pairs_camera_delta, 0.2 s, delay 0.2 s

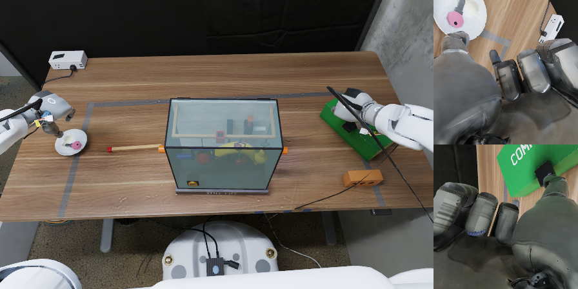R 426 -88 860, 64 -4 77, 56 71 -43, 53, tips -68 -134 231, -66 -198 231, -28 -145 132, -7 -147 129, 13 -153 122. L -491 -59 876, -48 31 82, 16 -88 44, 40, tips -70 143 219, -70 193 220, -33 152 123, -12 153 120, 8 160 113. Camera 868, 0 -51 -86

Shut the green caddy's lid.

R: position x=-2 y=+2 z=+1 rotation rx=-0.1 ry=-0.2 rz=-0.2 grip=+2 thumb thumb_x=+0 thumb_y=+0 thumb_z=+0 index index_x=+0 index_y=+0 index_z=+0 ring ring_x=+0 ring_y=+0 ring_z=+0 | L: position x=+0 y=+0 z=+0 rotation rx=-0.1 ry=+0.0 rz=+0.0 grip=+3 thumb thumb_x=+0 thumb_y=+0 thumb_z=+0 index index_x=+0 index_y=-1 index_z=+0 ring ring_x=+0 ring_y=+0 ring_z=+0
